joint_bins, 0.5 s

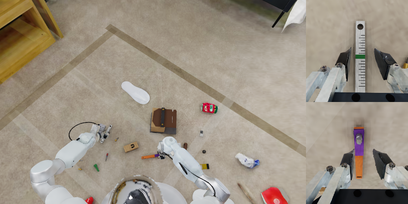R joints -42 64 -17 81 139 25 70, 359 -99 44, -3 18 -98, -99 -13 1, 31. L joints 16 -46 56 -60 -69 15 2, 541 284 29, 45 -22 -86, -43 -90 1, 39. Camera 80 -30 1531, 43 -2 -90, -1 -100 2

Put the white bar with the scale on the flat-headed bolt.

144 109 114 134 134 83 141 112 129 122 128 138 129 123 132 0
